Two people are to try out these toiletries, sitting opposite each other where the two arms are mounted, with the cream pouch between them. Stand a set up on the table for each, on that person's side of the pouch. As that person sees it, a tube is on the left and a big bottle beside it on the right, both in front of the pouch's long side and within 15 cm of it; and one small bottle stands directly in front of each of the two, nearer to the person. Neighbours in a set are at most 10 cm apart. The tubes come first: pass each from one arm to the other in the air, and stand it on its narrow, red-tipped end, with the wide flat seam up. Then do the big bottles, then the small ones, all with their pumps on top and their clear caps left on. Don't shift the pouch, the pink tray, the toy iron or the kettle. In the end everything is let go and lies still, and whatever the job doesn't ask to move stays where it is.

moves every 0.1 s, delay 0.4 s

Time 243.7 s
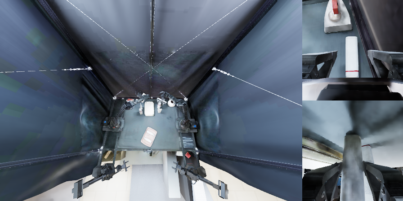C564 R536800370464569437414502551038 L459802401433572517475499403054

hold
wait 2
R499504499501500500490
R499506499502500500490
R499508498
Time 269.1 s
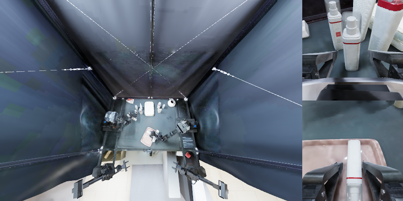C564 R503811276432564535453498412038 L452803348545541579413499550053

R500500501500500500473
R500500500500500500473
R500500500500500500473
L496498495
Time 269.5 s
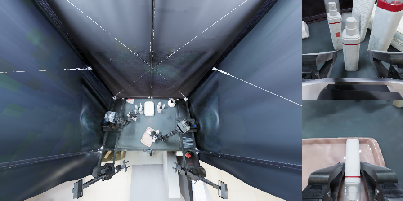C564 R504812277432564535453499412028 L452803347545541579413499550053

L493495489
R500493501 L491491482
R500487502499501501490 L489490479
R501482509493505505490 L489490480
R502479516489508509490 L489491483
R504479524485510511490 L491493487
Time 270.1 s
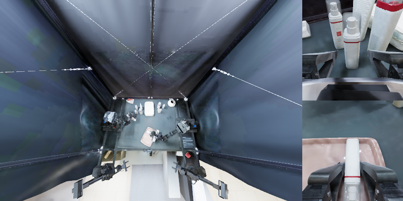C564 R504812277432565535453499412028 L451802345545541579413499550053

R506481528484511511490 L492495490
R508482530484512510490 L495497495
R510483530484512509490 L498499498
R513485531483512508490
